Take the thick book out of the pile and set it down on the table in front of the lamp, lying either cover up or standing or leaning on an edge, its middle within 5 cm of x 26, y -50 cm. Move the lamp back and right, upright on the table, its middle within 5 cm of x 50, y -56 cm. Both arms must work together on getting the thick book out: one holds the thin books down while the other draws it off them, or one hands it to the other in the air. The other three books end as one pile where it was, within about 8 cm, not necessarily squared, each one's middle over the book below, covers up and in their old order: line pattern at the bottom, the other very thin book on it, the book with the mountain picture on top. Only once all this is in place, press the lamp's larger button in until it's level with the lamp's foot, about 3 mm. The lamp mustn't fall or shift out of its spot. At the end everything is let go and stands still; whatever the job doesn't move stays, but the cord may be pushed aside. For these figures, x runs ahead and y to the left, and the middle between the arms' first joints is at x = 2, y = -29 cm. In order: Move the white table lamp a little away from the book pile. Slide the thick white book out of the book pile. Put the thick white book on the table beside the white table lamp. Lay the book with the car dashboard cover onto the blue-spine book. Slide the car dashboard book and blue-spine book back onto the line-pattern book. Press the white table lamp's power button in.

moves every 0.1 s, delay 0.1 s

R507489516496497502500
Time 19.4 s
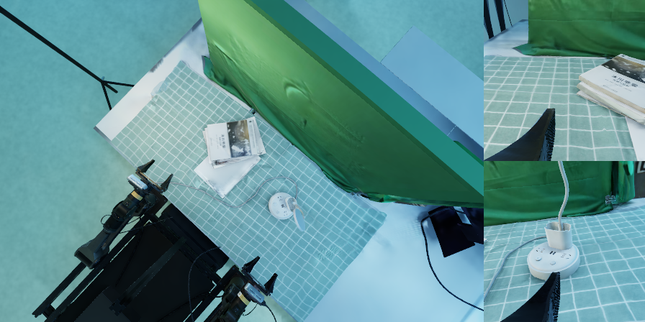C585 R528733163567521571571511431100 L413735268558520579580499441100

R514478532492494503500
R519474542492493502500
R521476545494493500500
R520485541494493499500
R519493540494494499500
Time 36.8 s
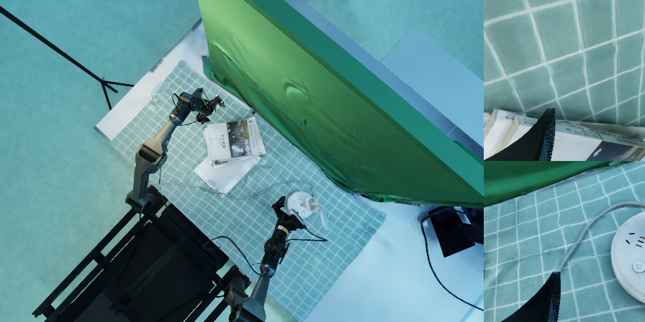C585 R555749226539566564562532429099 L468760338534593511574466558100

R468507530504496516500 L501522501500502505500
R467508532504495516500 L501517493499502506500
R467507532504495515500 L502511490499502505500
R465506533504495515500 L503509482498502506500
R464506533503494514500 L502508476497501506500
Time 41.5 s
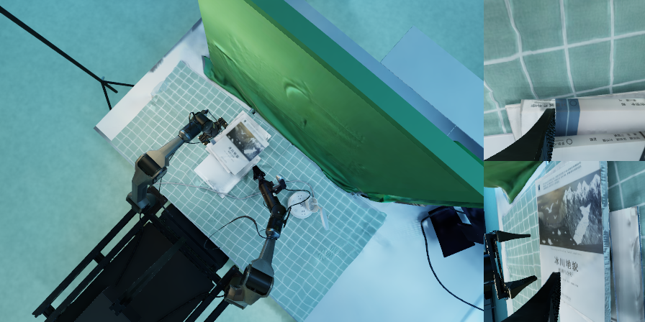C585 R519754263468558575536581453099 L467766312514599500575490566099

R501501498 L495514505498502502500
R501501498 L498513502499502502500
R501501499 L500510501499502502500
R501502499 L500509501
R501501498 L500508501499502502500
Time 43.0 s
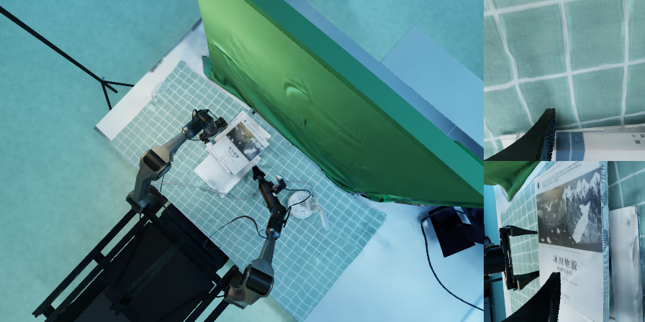C585 R519754263468558575537580453099 L466773314510599495575496566099

L505502494500502501500
L510503488
L515503482
L520502477500501502500
L525502471
L530502464
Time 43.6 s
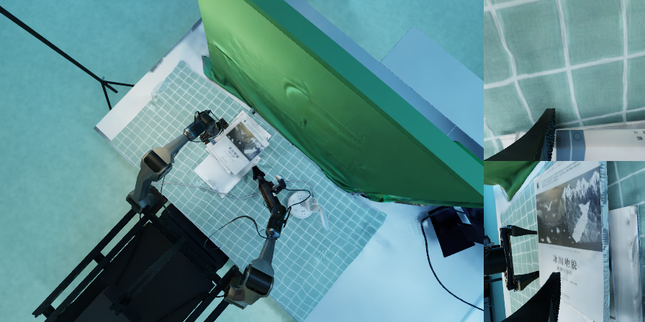C585 R519754263468558575537580453099 L467774313507600497577496564099

L534502460497500499500
L537503456497502498500
L536504455496504498500
L534505457496505499500
L529505461497506499500
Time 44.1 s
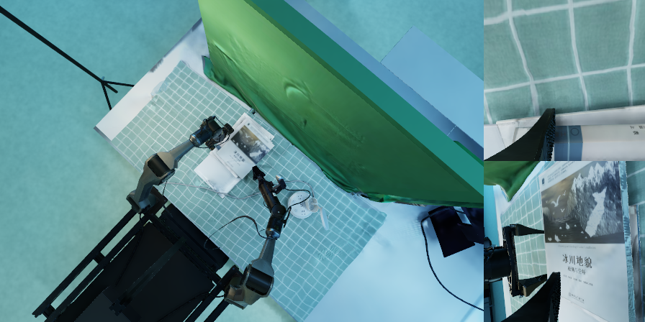C585 R519754263468558575537580453099 L474772305507600499574496567100

L524511467496505500500
L519516472495505501500
L515516475495505501500
L514519476495505501500
L513522476495505502500
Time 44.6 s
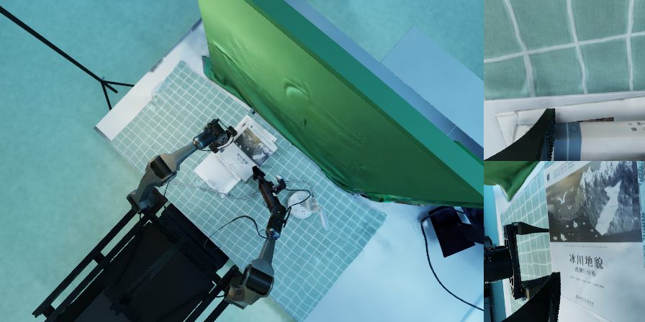C585 R519754263468558575537580453099 L478772303507600499574496567100

L513525476494505502500
L512527476494505502500
L511528475493505503500
L511526474493505503500
L511524473494505502500
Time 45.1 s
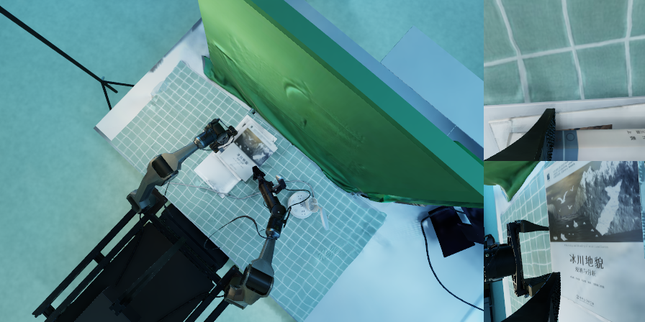C585 R519754263468558575537580453099 L478774303506600499574496567099

L500500500500500500500
L500500500
L501503497
L502503497
R507500497500498500500 L497501495497501499500
R514500493500495500500 L493500492495501498500
R520500491500493500500 L491501488495501499500
R523500491500493499500 L491501485496501501500
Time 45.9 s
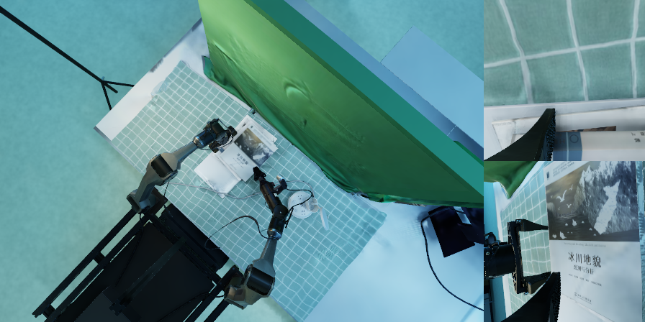C585 R521754261466558574538580454099 L477774303507600496574497567099

R516501494500495499500 L495501489
R508501496500497499500 L502500488
R503501499 L507500487
L509500485
R502500500 L509500486
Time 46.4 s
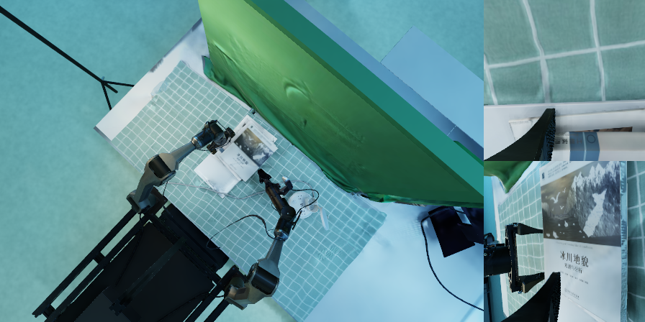C585 R525754259462559572540580456099 L475774301506600494574499568099

R502500500 L511499484
R502500500 L512500482
R502500500 L514500480498503499500
R502500500 L516500478498503499500
R502500500 L517500477498503499500
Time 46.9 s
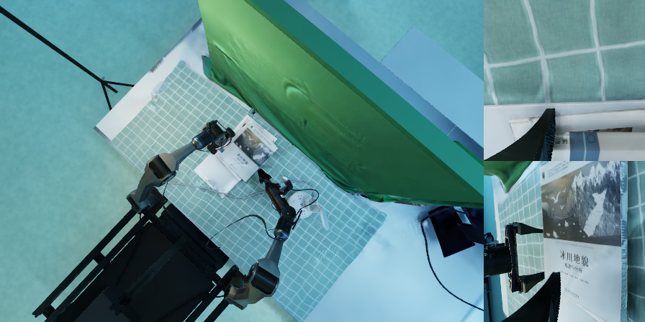C585 R525754259462559572541580456099 L475774301505600496573499568099

R502500501 L517500477498503499500
L516500478498503499500
L515501479498503499500
L514501480498503498500
L514501481498504498500
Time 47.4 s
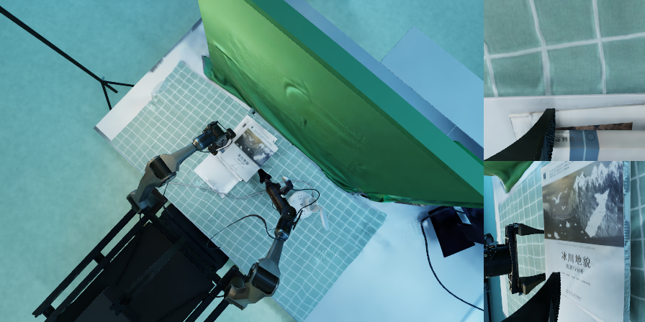C585 R526754260462559572541580456099 L476774300505600496573499569099

L514501481497504498500
L513501480497504499500
L513501480497504499500
L514501481498504498500
L514505480496504497500
L514509478495504497500
L511512478495505498500
L509516479495506499500
L509518477496511500500
L509519476496516500500
L511518473496522500500
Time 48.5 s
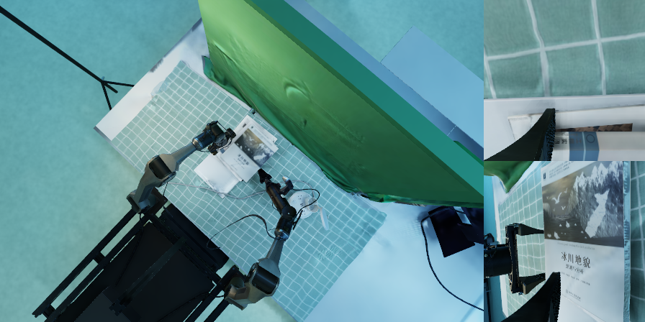C585 R526754260462559572541580456099 L476774300506600495574498567099

L513518470495527501500
L513518468495529501500
L514518467495529501500
L513518468495523501500
L512518466494523502500
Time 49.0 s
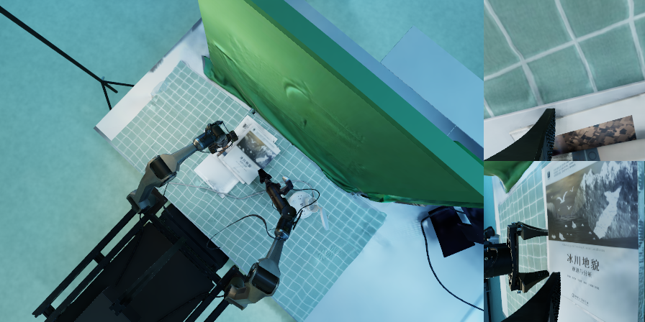C585 R526754260462559572541580456099 L478774299507600495588496548099

L512518465494523502500
L511518465494521502500
L510518465494518502500
L510518465493514503500
L509518466493511503500
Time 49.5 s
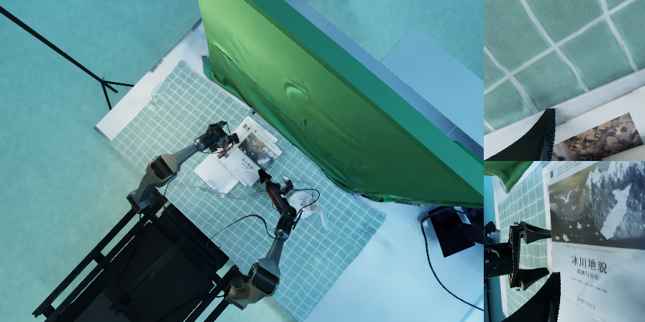C585 R526754260462559572541580456099 L479774298507600495594495533099

L509518466493510503500
L509518466493509503500
L509518466493509503500
L508518466493509503500
L509518466493509503500
L509518466493509503500
R498511510 L509518466493509503500
R496522520500499500500 L509518466493509503500
R496522520 L509518466493509503500
